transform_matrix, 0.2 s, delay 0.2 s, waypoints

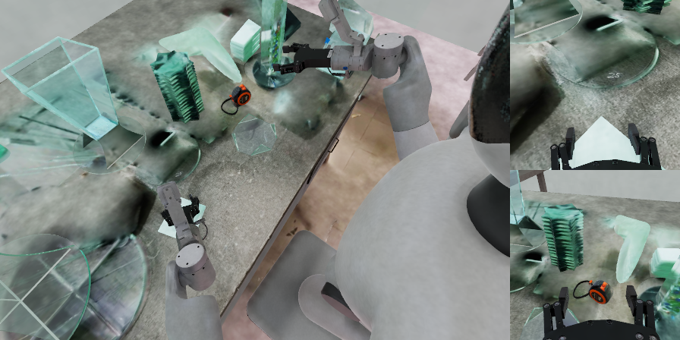R 458 -323 245, 93 25 -29, 26 -96 2, 71. L 487 122 13, 77 -36 -53, -43 -90 -1, 66. Camera 148 207 711, 30 -39 -87, -79 -61 0
right matrix: 0.271 0.263 0.926 0.458 0.092 -0.965 0.247 -0.323 0.958 0.018 -0.286 0.245; gripper: 0.071
left matrix: 0.473 -0.428 0.770 0.487 -0.230 -0.904 -0.361 0.122 0.851 -0.007 -0.526 0.013; gripper: 0.066

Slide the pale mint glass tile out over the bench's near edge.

left matrix: 0.495 -0.386 0.778 0.421 -0.212 -0.922 -0.323 0.138 0.842 -0.005 -0.539 0.006; gripper: 0.067
